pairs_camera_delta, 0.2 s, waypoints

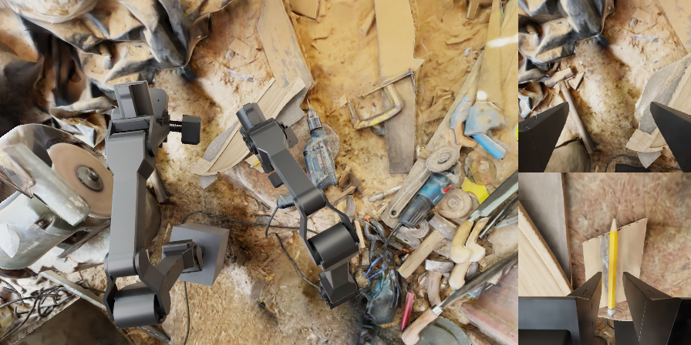R 21 -44 885, 2 10 99, 52 85 -10, 21. L -226 -126 740, -5 -36 93, 99 10 9, 85. Camera 903, 0 -12 -99

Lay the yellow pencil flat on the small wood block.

R: position x=+6 y=-5 z=-34 rotation rx=+2.7 ry=-0.8 rz=-1.0 grip=+42 | L: position x=+0 y=+0 z=+0 rotation rx=+0.1 ry=+0.0 rz=-0.1 grip=+1
